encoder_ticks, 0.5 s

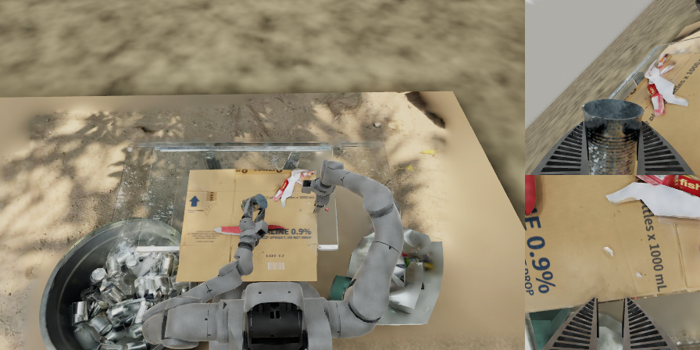R joints 47 -32 -131 -72 49 -34 49, 559 -246 41, -2 3 -100, 98 -22 -3, 35. L joints 50 39 53 -123 3 40 33, 548 43 117, 95 -19 -25, -31 -68 -67, 70. Camera -100 27 1377, 54 -1 -84, -2 -100 0
2581,1679,555,1233,2604,1656,2604,35,2614,2488,2649,648,2078,2503,2423,70

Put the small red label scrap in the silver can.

2542,1653,575,1309,2545,1693,2637,36,2589,2419,2690,689,2104,2530,2439,59
